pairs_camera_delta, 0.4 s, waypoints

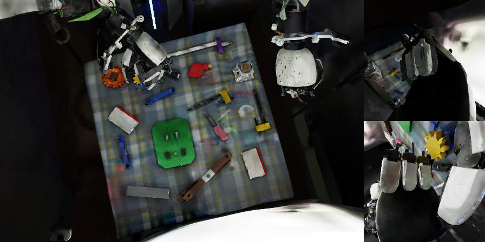R -117 -108 1109, -10 41 91, -93 -36 6, 35, tips 39 104 72, 40 44 79, 22 77 8, 37 76 -6, 51 75 -20. L 305 -120 1015, 0 12 99, 4 99 -12, 61, tips 44 -113 70, 41 -25 73, 27 -70 9, 41 -69 -5, 55 -66 -17. Camera 1104, 0 -20 -98

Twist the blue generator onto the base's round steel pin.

R: position x=+19 y=+25 z=-53 rotation rx=-0.7 ry=+0.5 rz=-0.1 grip=-15 thumb thumb_x=+0 thumb_y=+0 thumb_z=+0 index index_x=+0 index_y=+0 index_z=+0 | L: position x=+0 y=+0 z=+0 rotation rx=+0.0 ry=+0.0 rz=-0.1 grip=-2 thumb thumb_x=+0 thumb_y=+0 thumb_z=+0
